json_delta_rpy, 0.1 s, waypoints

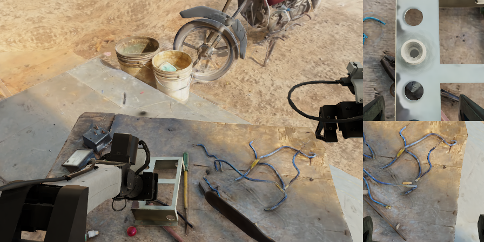R 274 -278 323, 49 0 -87, -3 -100 -2, 98. L 342 148 63, 45 -21 -87, -16 -98 15, 67. Camera -117 72 737, 73 -5 -68, -6 -100 0

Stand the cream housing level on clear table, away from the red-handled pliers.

{"left": {"position": {"x": 1.1, "y": 3.2, "z": -0.2}, "rotation": {"roll": 0.4, "pitch": 0.0, "yaw": 0.2}, "grip": 0.67}}
